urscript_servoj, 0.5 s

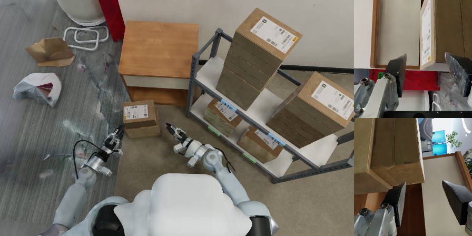R joints -68 68 -3 93 -73 19 9, 441 74 299, 63 78 -7, 12 -1 99, 47. L joints 101 -41 -32 -97 49 -22 -25, 414 309 318, 88 -47 -12, -17 -7 -98, 47. Camera 46 26 1519, 34 0 -94, 3 -100 1
servoj([-1.1829, 1.1907, -0.0506, 1.6265, -1.2812, 0.3390, 0.1492]) # right
rq_move(137) # right
servoj([1.7645, -0.7119, -0.5604, -1.6935, 0.8545, -0.3909, -0.4448]) # left
rq_move(138) # left

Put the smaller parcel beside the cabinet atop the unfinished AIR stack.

servoj([-1.1032, 1.2388, -0.0881, 1.5779, -1.3100, 0.3581, 0.1230]) # right
rq_move(136) # right
servoj([1.7396, -0.7197, -0.5569, -1.5961, 0.9423, -0.4030, -0.5504]) # left
rq_move(139) # left
